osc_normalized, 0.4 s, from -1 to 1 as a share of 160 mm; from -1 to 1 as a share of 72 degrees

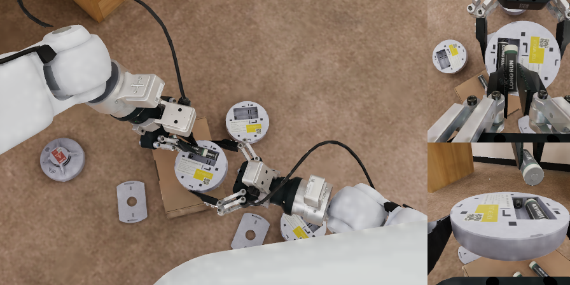R 364 24 216, 49 85 -18, 87 -50 0, 97. L 385 30 266, -23 -45 -86, -88 47 -1, 13. Camera 102 37 1192, 30 -5 -95, -16 -99 0

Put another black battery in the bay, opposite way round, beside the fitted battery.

[0.000, 0.000, 0.000, 0.000, 0.000, 0.000, -0.15, -0.038, -0.027, -0.056, 0.003, 0.003, -0.017, 1.00]
